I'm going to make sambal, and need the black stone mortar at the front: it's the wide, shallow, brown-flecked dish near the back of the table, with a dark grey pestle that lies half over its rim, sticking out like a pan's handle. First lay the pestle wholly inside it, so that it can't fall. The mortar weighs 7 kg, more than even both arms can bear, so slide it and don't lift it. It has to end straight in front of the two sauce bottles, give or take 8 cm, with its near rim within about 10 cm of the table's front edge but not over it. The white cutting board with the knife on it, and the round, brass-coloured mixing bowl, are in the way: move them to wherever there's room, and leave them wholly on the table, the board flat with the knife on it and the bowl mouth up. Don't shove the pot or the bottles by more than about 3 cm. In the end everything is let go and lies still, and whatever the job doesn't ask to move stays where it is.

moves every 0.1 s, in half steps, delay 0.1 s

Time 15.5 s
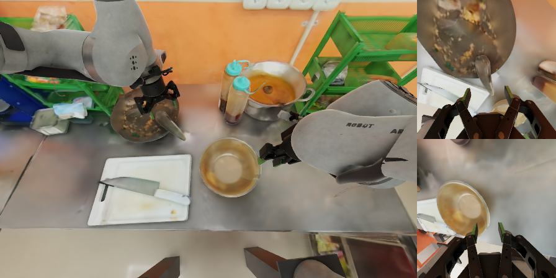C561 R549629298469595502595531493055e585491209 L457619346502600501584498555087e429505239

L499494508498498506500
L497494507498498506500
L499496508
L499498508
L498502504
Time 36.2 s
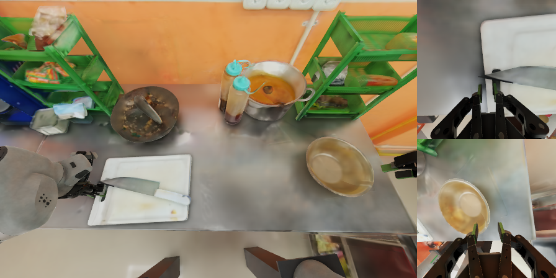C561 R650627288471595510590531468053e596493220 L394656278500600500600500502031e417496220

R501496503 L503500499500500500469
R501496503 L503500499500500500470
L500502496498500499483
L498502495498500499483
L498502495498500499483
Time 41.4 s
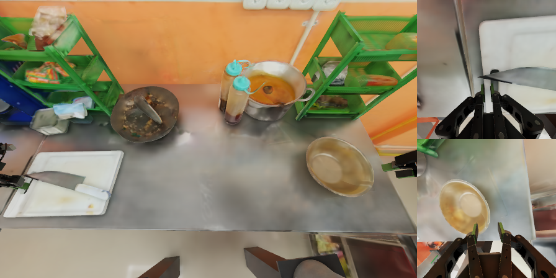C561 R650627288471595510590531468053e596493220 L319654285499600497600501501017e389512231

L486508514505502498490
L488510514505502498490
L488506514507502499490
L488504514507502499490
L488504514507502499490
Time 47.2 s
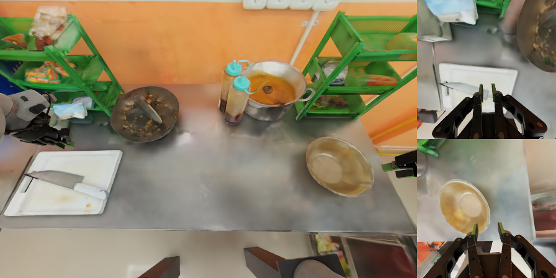C561 R650627288471595511590531468053e596493220 L374625316494599511599504516026e417496218

L586460539513494512500
L584460543513494512500
L582460544513494512500
L578462553514494512500
L574464562515494510500
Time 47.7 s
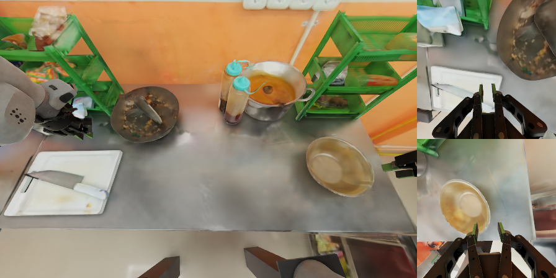C561 R650627288471595511590531468053e596493220 L390622324490599514598507521026e421495218

L570464572515494510500
L563468584515494510500
L557474594513494510500
L554482602514494508500
L546492609512494507500
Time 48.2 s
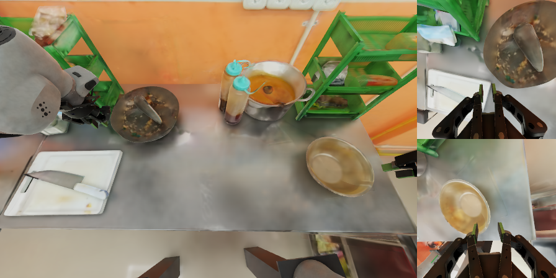C561 R650627288471595511590531468053e596493220 L402617334485597520596510526026e423496220

L540500615510494506500
L536502618510494506500
L528502622510494508500
L523502624510494508500
L519502624510494508500
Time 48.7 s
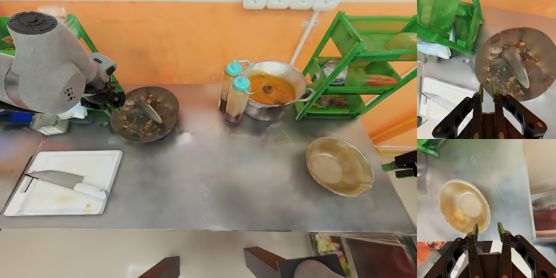C561 R650627288471595511590531468053e596493220 L409618350482595524595510531026e422501231

L515502627510494508500
L514502626510494508500
L514502626511494509500
L513504628511494509500
L513504628511494509500
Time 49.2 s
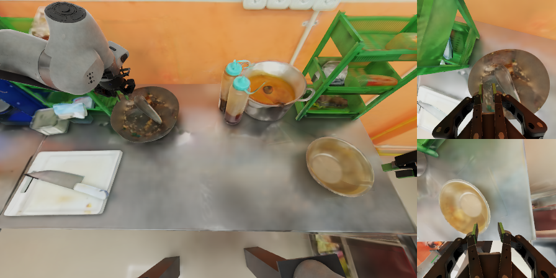C561 R650627288471595511590531468053e596493220 L412619368479594526593511535026e422509244

L511506627510494508500
L508508629508496507500
L506512630508498507500
L504512624508500507500
L504510603506500507500
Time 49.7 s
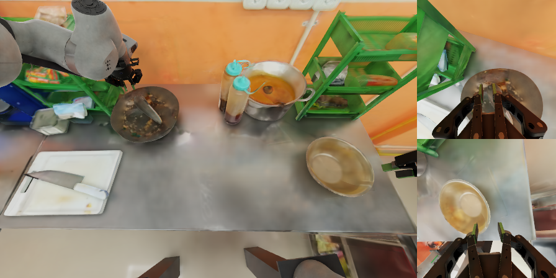C561 R650627288471595511590531468053e596493220 L413622386477593528592511538026e423520256

L504508590506502507500
L504502581504502506500
L505498573504504506500
L505496567504504506500
L508496561505506504500
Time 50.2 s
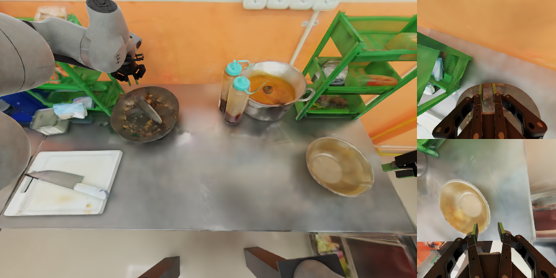C561 R650627288471595511590531468053e596493220 L413625397476593527591512540026e424532264

L508496555505506504500
L508494549505506504500
L510494545505506504500
L511494543505506504500
L511494543503506503500
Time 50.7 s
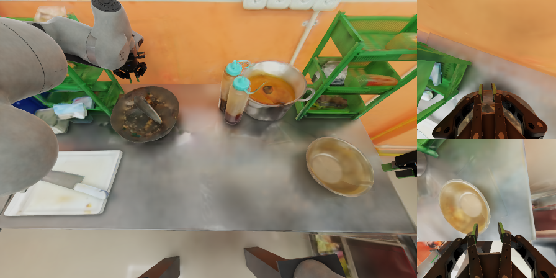C561 R650627288471595511590531468053e596493220 L412626402475593528591512540026e424539268

L511492537503506503500
L511490532504506502500
L511490526504506502500
L511488522504506502500
L511488520504506502500
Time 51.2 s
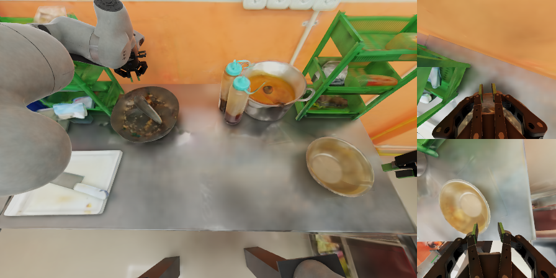C561 R650627288471595511590531468053e596493220 L412627405475593528591513540026e424543269

L511486520504506502500
L510490517503504503500
L506494511
L504500506
hold
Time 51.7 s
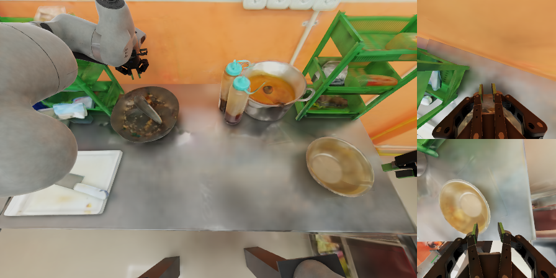C561 R650627288471595511590531468053e596493220 L414625407475592530592513538026e425544270

hold
L494500498
L496498498
hold
hold
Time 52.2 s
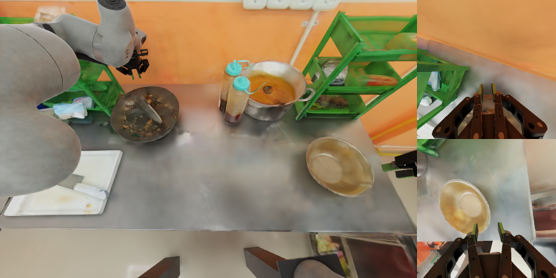C561 R650627288471595511590531468053e596493220 L414626408474592530591513538026e426545270

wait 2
L501524498501500498540
L500548500501500498540
L500572500501500498540
L498586504503500499540
L500590506503500499534
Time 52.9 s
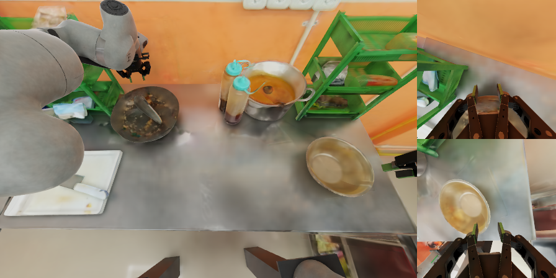C561 R650627288471595511590531468053e596493220 L414631407474592528592514538060e426547271

L499588508504500500520
L504566502504498500507
L506546496506498500500
L509526482504496500500
L510514470502494501500
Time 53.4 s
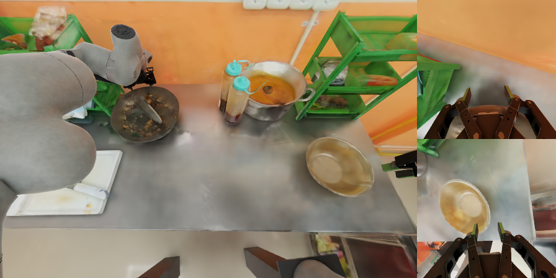C561 R650627288471595511590531468053e596493220 L414646406476593528592513536087e425553273

L508510458497494501500
L506508453495492502500
L507508447491492501500
L504512441488494502500
L506516438487494501500
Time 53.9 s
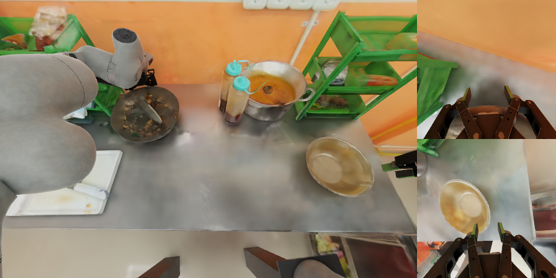C561 R650627288471595511590531468053e596493220 L414647405476593528592513537087e426553272

L506520433485494500500
L505524429484494502500
L507526425482494501500
L504526420482492501500
L502526416480490501500
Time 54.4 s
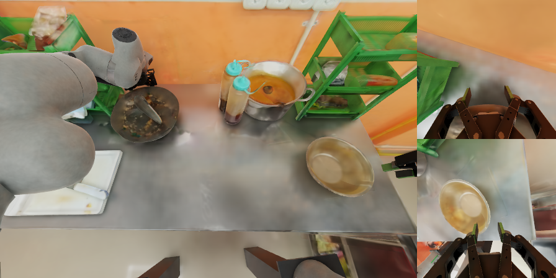C561 R650627288471595511590531468053e596493220 L414647405476593528592513538087e426552272

L499526411478488500500
L497526406477486499500
L494526403476486501500
L493528400476486501500
L493528396477484499500
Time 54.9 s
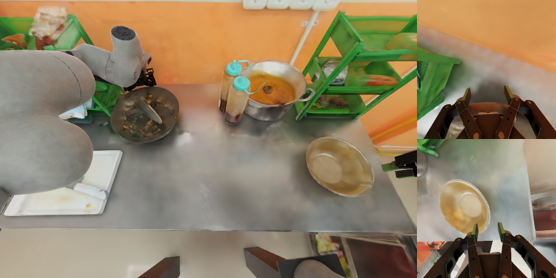C561 R650627288471595511590531468053e596493220 L414646403476594525590512541087e426551272

L493528394475482498500
L495528390475480498500
L496528386475480498500
L499528385476478497500
L502528384474478496500
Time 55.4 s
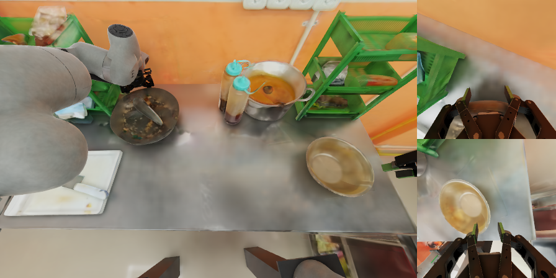C561 R650627288471595511590531468053e596493220 L412646399475595520588513546087e425548271

L503528380474476494500
L507528382474476494500
L509528381474476494500
L513528378473476493500
L515526377473476491500
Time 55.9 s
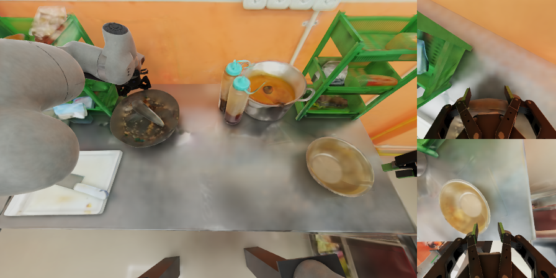C561 R650627288471595511590531468053e596493220 L409645393476596514584514552087e424545270

L519526374473476491500
L523526373473476491500
L526524372473476491500
L531522370474476489500
L534520369474476489500
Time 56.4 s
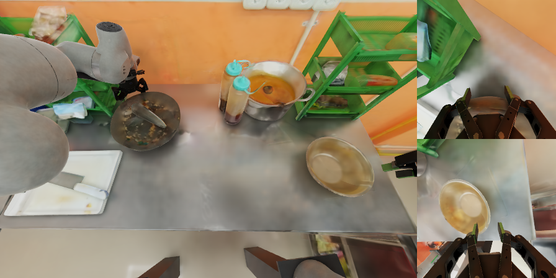C561 R650627288471595511590531468053e596493220 L408646386479598506579513559087e423541269

L539518367472474489500
L541516366473474487500
L546514365473476487500
L550512365473476487500
L555510365474476485500
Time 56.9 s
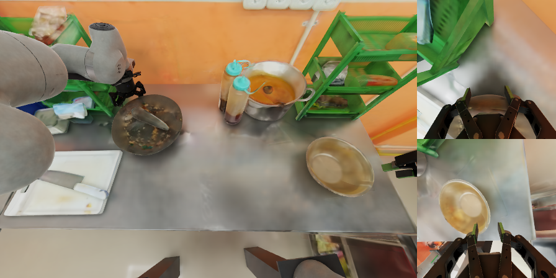C561 R650627288471595511590531468053e596493220 L408646378484599498573513567087e422538267

L559508364474476485500
L550506388479482489500
L540504413485488494500
L532502431488492497500
L528502442492494499500
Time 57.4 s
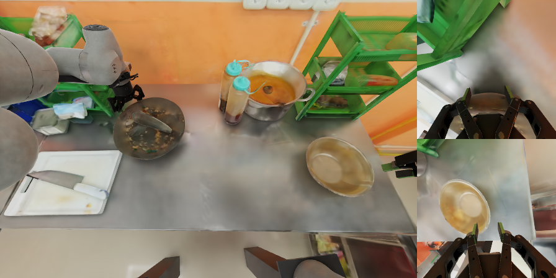C561 R650627288471595511590531468053e596493220 L409646371489599492568513572087e421534265

L524500447494494500500
L520500452494494500500
L515500457496494500500
L513498462497494501500
L511498463
L511498463
L512498464
L511498463
L512498464
L512500464
L512502464
L512508464
L514512465
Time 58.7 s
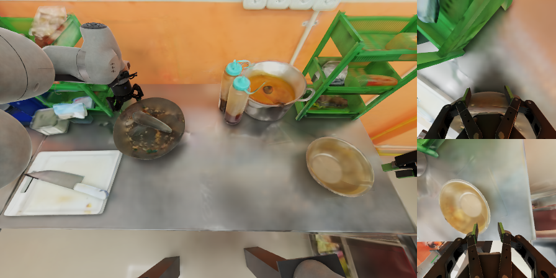C561 R650627288471595511590531468053e596493220 L408645370489599493567513573087e421533264

L514514465494500500500
L514514465493500501500
L514514465493500501500
L514514465493500501500
L514514465493500501500
L500500500500500500500
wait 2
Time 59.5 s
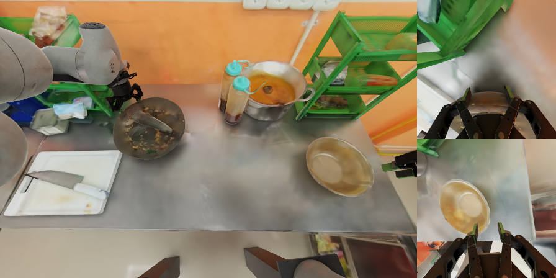C561 R650627288471595511590531468053e596493220 L408644370489599494566512574087e421532264

L499506497
L498510495
L496512494
L496512494
L496512494
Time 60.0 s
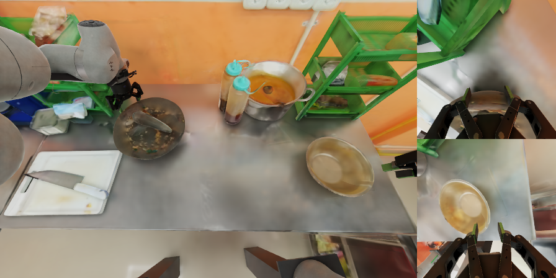C561 R650627288471595511590531468053e596493220 L409643371490599495567511574087e421531263

L498512495
L499510497
L498508499
L500508500
L500506500
L501506503
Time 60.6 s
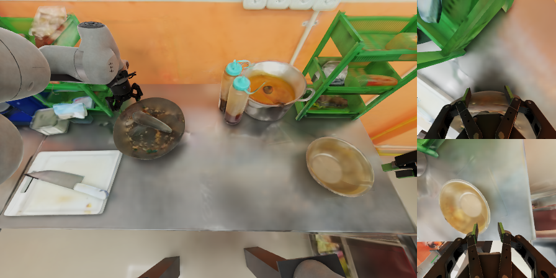C561 R650627288471595511590531468053e596493220 L408644370490599494566512574087e421531263

L501504503
hold
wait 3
L510516491497506503500
L517532479495512507500
L525532471491512505500
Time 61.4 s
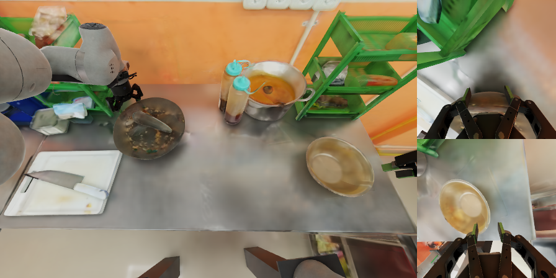C561 R650627288471595511590531468053e596493220 L408645370488599494567513573087e421532264

L533530462489508500500
L538524453488504497500
L543522448486504497500
L545522443484504496500
L549524438483504495500
L553524433483502493500
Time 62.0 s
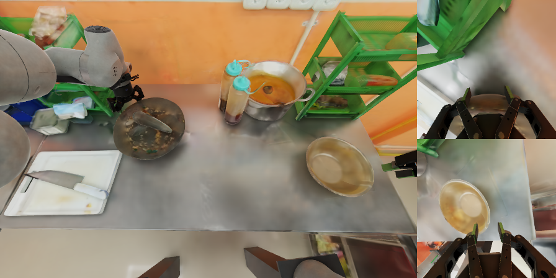C561 R650627288471595511590531468053e596493220 L408646370486599494568514572087e421532264

L555526429481502492500
L552524424480500492500
L551524422480500492500
L549522416479498489500
L551522413479496489500
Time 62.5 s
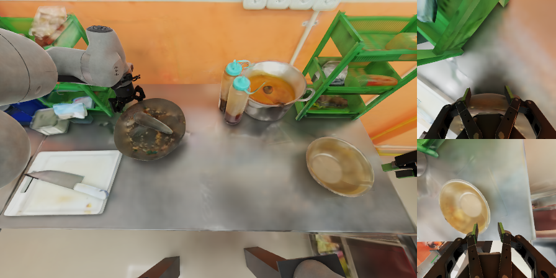C561 R650627288471595511590531468053e596493220 L410646369486599493568515572087e422532264

L553522407477494487500
L554520403477492487500
L558520400476492484500
L559520397476490484500
L562518396477490482500
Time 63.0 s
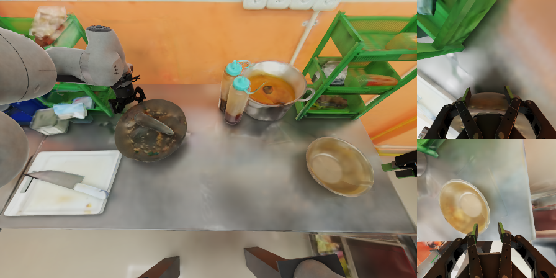C561 R650627288471595511590531468053e596493220 L411646367488599489567516573087e422532264

L563516394477490482500
L565516393480488481500
L565514393480488481500
L568512391482488480500
L568512391485488483500
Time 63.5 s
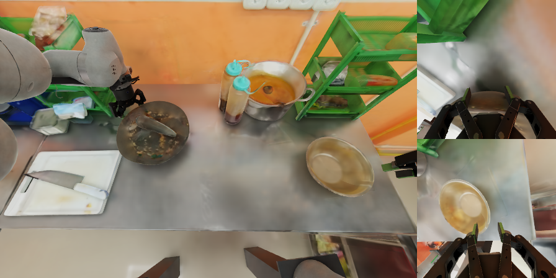C561 R650627288471595511590531468053e596493220 L413646362494599485564515575087e421530263

L500500500500500500500
L500500500
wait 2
L507500494501500498500
L514502486501498498500
L522502479500498496500
L529502471498498495500
L535502467496498494500
L540502460494496493500
L544504455492496493500
L550504451491496490500
L553504448491496490500
L555504445489496489500
L559504440489494489500
L561504434490494487500
L565502429488492487500
L568502424489490485500
L569502420491488485500
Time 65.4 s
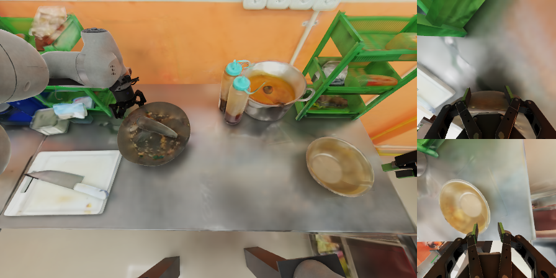C561 R650627288471595511590531468053e596493220 L414646361495599485563515576087e421529262

L572502419491488485500
L572500417492488484500
L572500417492486482500
L572498417490486481500
L572496417491486479500
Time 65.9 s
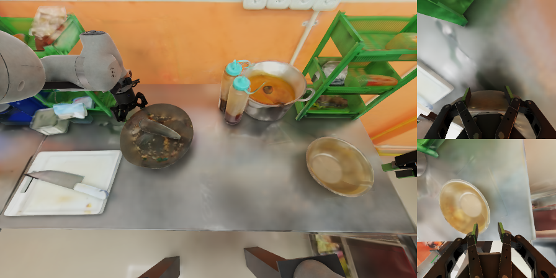C561 R650627288471595511590531468053e596493220 L417647356499599484561513578087e421526260

L500500500500500500500
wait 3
L505498498504496502500
L509498495506492500500
L518498488504492500500
L525498480502492496500
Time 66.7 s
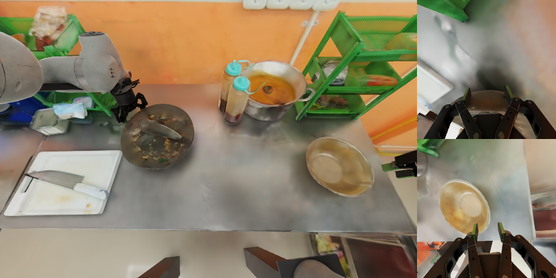C561 R650627288471595511590531468053e596493220 L417647356500599484560513579087e420526260

L530496473500494496500
L537494467498494495500
L540494465496492494500
L546494460495492491500
L550496458495492491500
L554496453493492491500
L557494450494492489500
L561494445492490488500
L565492440491490485500
L569492435492488484500
L573490432490488481500
L573490431491486479500
L573488431491488479500
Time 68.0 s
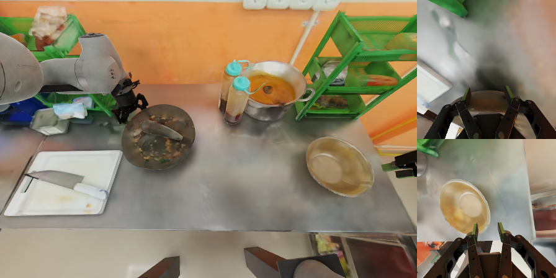C561 R650627288471595511590531468053e596493220 L419647355502599484559512580087e420525259

L573484431491488479500
L573482432491488479500
L573480432491488479500
L573478432492490477500
L575478433492490477500
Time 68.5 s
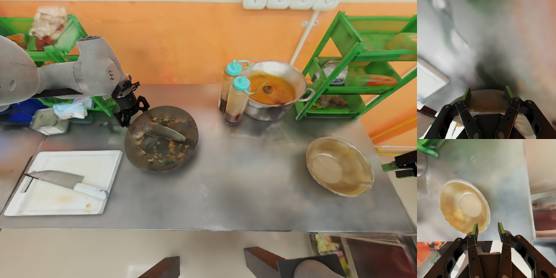C561 R650627288471595511590531468053e596493220 L422648351508598482556511582087e420524258

L575476433492490477500
L575474433493490475500
L576472434493490475500
L576470434493490475500
L576468436493492475500
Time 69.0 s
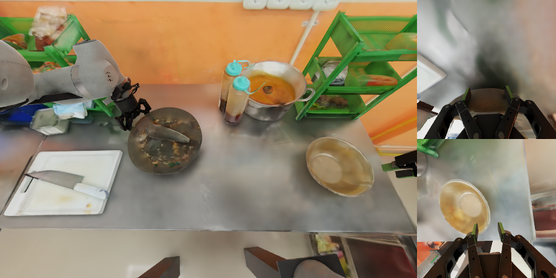C561 R650627288471595511590531468053e596493220 L426648347516597480553509584087e419523257

L576466436493492475500
L578464436493492474500
L578464436493492474500
L578462436493492474500
L578460436493492474500
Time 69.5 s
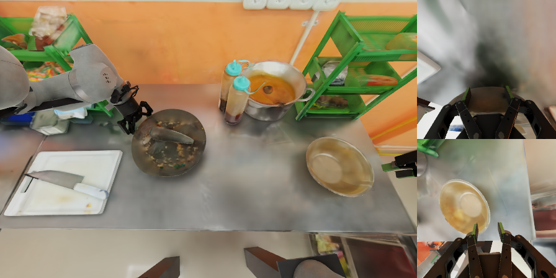C561 R650627288471595511590531468053e596493220 L431648343526594478550506586087e417521256

L579460437494492472500
L579458437494492472500
L578456436493492474500
L578454436493494474500
L578454436492496473500
